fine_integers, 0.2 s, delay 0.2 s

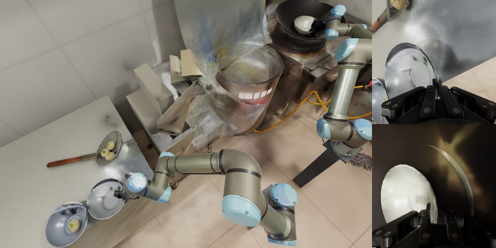R 747 -819 115, 49 -25 -84, -67 51 -54, 27. L 449 957 55, 28 40 -87, -49 -72 -49, 5. Camera 1 745 1122, 50 -24 -83, -55 -83 -9
74655,-81868,11475,-12441,24290,-6653,2652,44892,95708,5492,-25284,7817,-2065,546

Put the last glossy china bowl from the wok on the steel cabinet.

74673,-81929,11535,-12407,24213,-6754,24,44879,95696,5462,-25296,7828,-2053,0
